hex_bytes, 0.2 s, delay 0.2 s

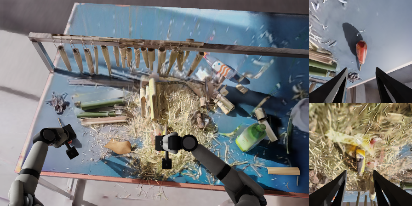R 54 1123 415, 1 94 34, -100 1 2, 46. L -422 1121 445, -19 94 29, -83 0 -56, 49. Camera 1220, 0 87 49, 100 0 0

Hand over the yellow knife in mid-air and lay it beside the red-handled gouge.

7F27EF8938098028067BC800800800800800800725
